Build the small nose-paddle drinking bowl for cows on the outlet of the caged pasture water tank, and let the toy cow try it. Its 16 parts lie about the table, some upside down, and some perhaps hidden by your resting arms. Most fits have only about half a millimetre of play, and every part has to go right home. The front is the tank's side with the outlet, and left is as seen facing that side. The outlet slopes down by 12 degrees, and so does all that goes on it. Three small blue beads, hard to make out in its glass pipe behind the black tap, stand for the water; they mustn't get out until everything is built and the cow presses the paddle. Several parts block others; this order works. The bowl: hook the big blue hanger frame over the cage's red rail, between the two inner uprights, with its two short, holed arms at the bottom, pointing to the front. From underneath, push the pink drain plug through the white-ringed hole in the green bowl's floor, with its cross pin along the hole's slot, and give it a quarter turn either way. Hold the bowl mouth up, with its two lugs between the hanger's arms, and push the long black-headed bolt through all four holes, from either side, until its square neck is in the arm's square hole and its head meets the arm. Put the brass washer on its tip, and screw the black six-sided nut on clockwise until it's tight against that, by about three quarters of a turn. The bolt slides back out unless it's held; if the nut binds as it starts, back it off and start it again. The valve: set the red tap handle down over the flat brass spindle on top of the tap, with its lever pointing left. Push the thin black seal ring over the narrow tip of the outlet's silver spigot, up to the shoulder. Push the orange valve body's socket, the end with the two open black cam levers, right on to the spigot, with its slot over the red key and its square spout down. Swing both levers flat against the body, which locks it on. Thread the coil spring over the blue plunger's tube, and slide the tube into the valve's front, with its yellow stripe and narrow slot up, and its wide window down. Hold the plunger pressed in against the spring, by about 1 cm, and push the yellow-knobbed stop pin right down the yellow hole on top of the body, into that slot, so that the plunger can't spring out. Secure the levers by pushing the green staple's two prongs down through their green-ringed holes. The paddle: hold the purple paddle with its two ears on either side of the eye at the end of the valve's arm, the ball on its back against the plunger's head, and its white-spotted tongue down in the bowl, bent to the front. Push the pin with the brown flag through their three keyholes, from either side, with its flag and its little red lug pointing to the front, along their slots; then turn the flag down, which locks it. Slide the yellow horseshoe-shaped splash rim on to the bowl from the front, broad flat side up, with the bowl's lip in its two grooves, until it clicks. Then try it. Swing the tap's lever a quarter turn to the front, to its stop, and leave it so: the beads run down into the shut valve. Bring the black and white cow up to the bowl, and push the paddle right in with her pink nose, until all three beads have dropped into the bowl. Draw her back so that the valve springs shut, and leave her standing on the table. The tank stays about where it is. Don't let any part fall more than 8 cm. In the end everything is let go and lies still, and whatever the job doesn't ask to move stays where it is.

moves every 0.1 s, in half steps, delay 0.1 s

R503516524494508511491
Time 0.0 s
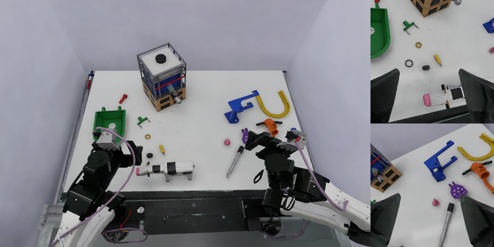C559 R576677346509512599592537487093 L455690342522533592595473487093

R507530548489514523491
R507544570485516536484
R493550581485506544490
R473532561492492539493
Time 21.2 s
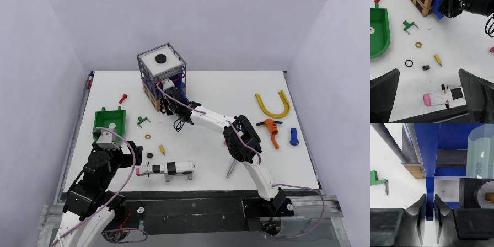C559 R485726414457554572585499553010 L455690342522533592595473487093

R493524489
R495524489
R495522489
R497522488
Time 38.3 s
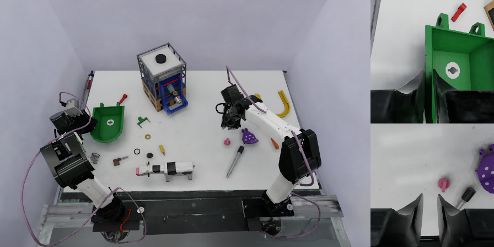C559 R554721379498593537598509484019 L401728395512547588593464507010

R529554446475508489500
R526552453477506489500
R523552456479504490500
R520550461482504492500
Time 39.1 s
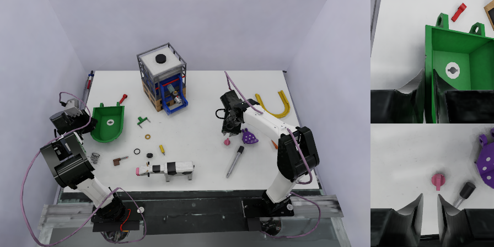C559 R556728375501595532598506481019 L401728395512547588593464507010

R516530470486504493500
R518528469486502493500
R517528467486502493500
R517528467486502493500
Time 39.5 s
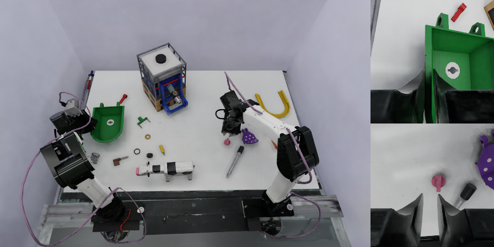C559 R556728375501595532598506481019 L401728395512547588593464507010

R516524470488502492500
R512516479490502494500
R509506486493502495500
R506502490
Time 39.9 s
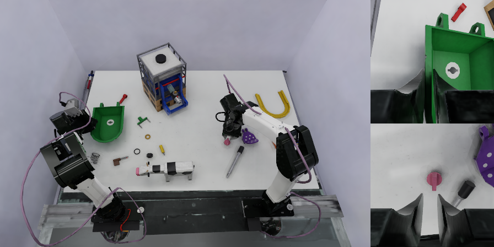C559 R557731372503596527598503480019 L401728395512547588593464507010

R505500495
R503498497
hold
hold
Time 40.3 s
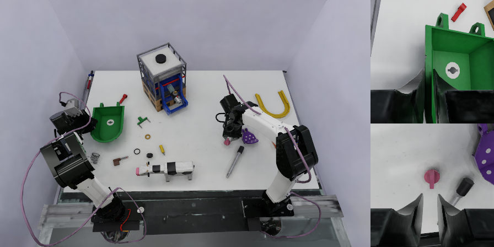C559 R558732371504597525598502479019 L401728395512547588593464507010

R501498504
R499498504
R499498504
R499498504
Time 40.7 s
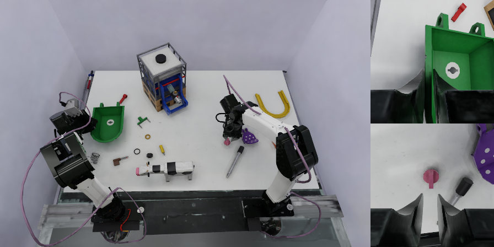C559 R558732371504597525598501479019 L401728395512547588593464507010

R498498502
R498498502
R498498502
R499514504504498501500
R501526504
R503534503506496501500
R501534506
R500528510
R499518513
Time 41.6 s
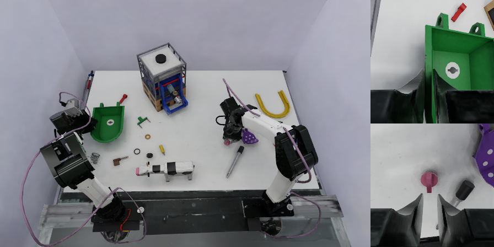C559 R559736371504596526598501479019 L401728395512547588593464507010

R500518510
R502518508
R504522507
R503522505
